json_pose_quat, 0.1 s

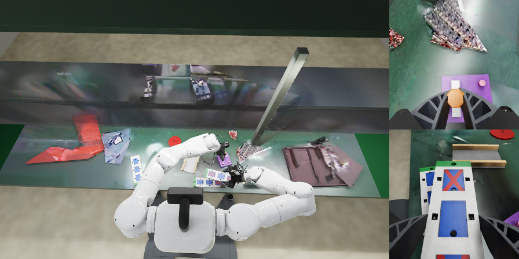R 318 -208 79, 17 72 -67, 97 -23 0, 62. L 479 -220 94, 14 -48 -87, -96 -28 1, 18. Camera -96 -41 1377, 51 2 -86, 3 -100 -1
{"right": {"position": [0.318, -0.208, 0.079], "rotation": [0.252, -0.716, -0.567, -0.319], "gripper": 0.062}, "left": {"position": [0.479, -0.220, 0.094], "rotation": [0.156, 0.775, -0.577, 0.205], "gripper": 0.018}}

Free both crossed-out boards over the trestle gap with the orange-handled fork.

{"right": {"position": [0.333, -0.168, 0.080], "rotation": [0.254, -0.715, -0.567, -0.319], "gripper": 0.047}, "left": {"position": [0.482, -0.218, 0.114], "rotation": [0.157, 0.775, -0.576, 0.206], "gripper": 0.003}}
